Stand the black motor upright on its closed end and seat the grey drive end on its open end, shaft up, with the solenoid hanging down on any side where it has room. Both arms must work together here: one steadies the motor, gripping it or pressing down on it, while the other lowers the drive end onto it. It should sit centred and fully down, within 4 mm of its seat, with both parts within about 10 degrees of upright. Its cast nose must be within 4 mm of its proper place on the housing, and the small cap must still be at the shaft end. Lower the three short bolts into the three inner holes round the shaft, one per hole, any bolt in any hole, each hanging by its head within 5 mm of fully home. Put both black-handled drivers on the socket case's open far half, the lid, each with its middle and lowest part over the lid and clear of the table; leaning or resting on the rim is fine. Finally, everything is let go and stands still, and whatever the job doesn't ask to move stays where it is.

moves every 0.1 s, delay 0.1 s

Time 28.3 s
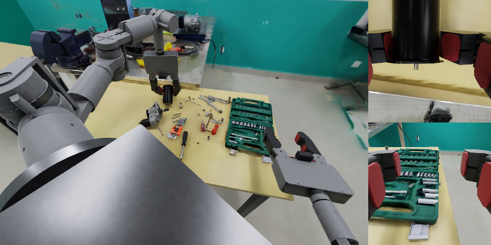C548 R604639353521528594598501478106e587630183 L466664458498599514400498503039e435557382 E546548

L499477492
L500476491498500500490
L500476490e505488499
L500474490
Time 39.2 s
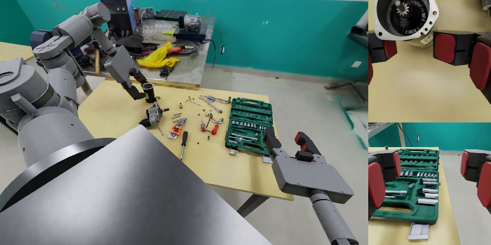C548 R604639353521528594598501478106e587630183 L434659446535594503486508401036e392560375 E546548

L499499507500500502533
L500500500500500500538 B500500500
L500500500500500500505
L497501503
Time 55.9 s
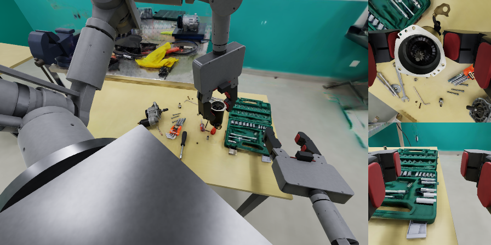C548 R604639353521528594598501478106e587630183 L532629373511599504412512453049e451517367 E546548

L502501498
L501499501
hold
hold
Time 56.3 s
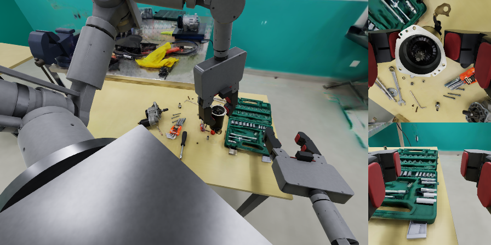C548 R604639353521528594598501478106e587630183 L532631370511599504413511453050e453516365 E546548

L502513492499499501490e508501497
L502542472499497504490e521503492
L496563456498495505490e529504488
L492552460497496504490e522503490
L495522482e510502496
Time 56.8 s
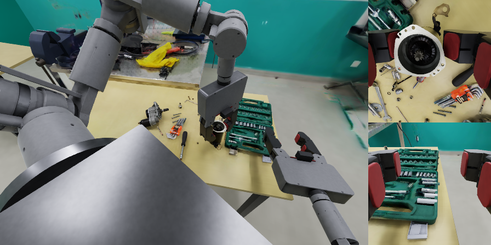C548 R604639353521528594598501478106e587630183 L532648358506600502414506449050e460517362 E546548

L500503499500500500461
L501499501501500500460
L500500500501500500460
hold
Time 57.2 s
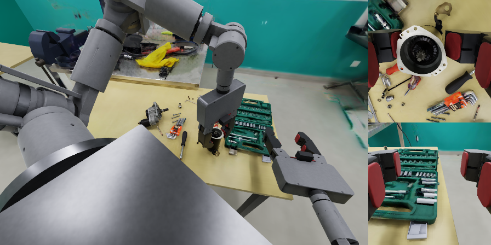C548 R604639353521528594598501478106e587630183 L531652356504600502415505448051e462517361 E546548

L500501500
L500502501
L500504501
L500504500
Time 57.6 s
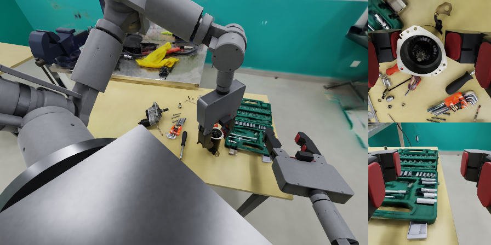C548 R604639353521528594598501478106e587630183 L531652356504600502415505448051e462518361 E546548

L500503500
L500503500
L500503500
L500500500
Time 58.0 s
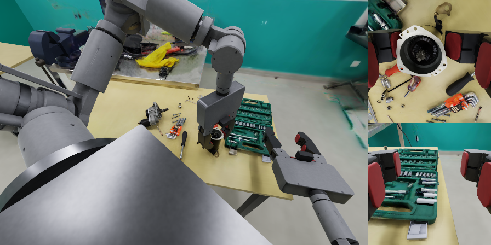C548 R604639353521528594598501478106e587630183 L531654356505600502415505448050e463518362 E546548

L500500500500500500462
L500501500500500500462
L500500500500500500462
hold
L501500501
L503499502
L503499502500500500516
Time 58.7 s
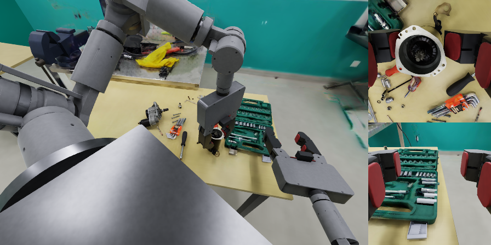C548 R604639353521528594598501478106e587630183 L531654356505600502415505447049e463518362 E546548

L503499502500500500516
L503499502500500500540
L504499502500500500536
L503499502500500500532
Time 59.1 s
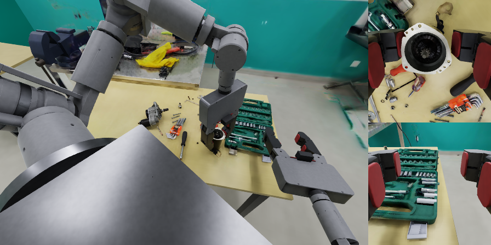C548 R604639353521528594598501478106e587630183 L534653358506600503415506447080e463519361 E546548

L502499502500500500532
L501485501500500500507
L500471500
L499467501
